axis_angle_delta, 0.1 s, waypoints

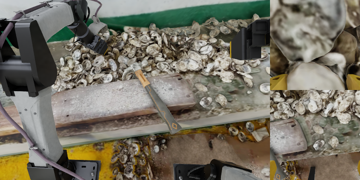R 273 -270 303, 45 1 -89, 3 -100 0, 94. L 517 201 44, 26 -15 -95, -50 -87 0, 65. Camera 50 -7 545, 44 3 -90, 3 -100 -2

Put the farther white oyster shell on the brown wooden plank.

right position: 0.0 0.0 0.0
left position: -0.2 0.0 -0.2; rotation: -0.01 0.64 0.77 0.5; gripper: 5.7
